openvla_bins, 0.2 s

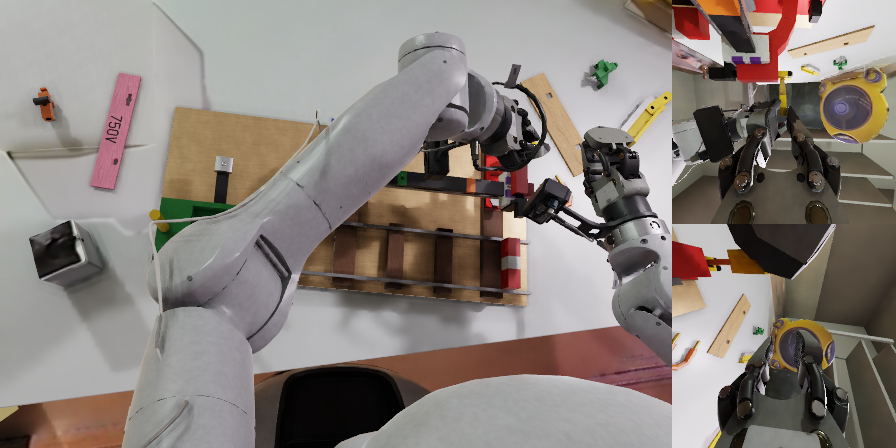R 372 -123 790, -14 -88 46, 11 -47 -88, 29. L 277 -114 784, 69 15 71, -1 -98 22, 7. Camera 868, 14 -23 -96

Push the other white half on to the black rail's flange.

128 128 128 128 128 128 62 128 128 130 130 128 126 0
